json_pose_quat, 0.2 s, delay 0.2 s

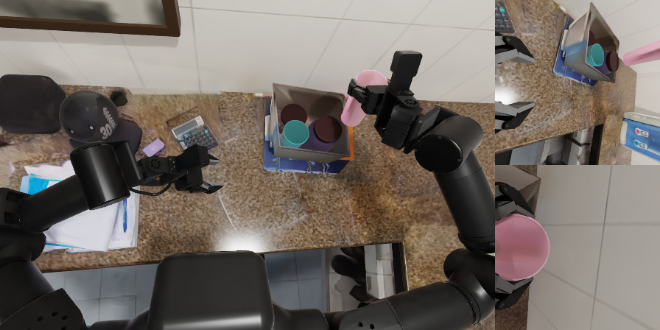R 564 -408 378, 82 -10 -57, -3 -99 12, 80. L 350 -9 242, 13 -75 -64, -98 -18 0, 60. Camera 161 -7 992, 27 -11 -96, -3 -99 11
{"right": {"position": [0.564, -0.408, 0.378], "rotation": [0.062, 0.885, 0.013, 0.461], "gripper": 0.080}, "left": {"position": [0.350, -0.009, 0.242], "rotation": [0.272, 0.696, -0.581, 0.324], "gripper": 0.060}}

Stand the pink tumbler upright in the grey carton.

{"right": {"position": [0.591, -0.397, 0.373], "rotation": [0.053, 0.871, -0.031, 0.487], "gripper": 0.062}, "left": {"position": [0.350, -0.008, 0.242], "rotation": [0.272, 0.695, -0.581, 0.324]}}
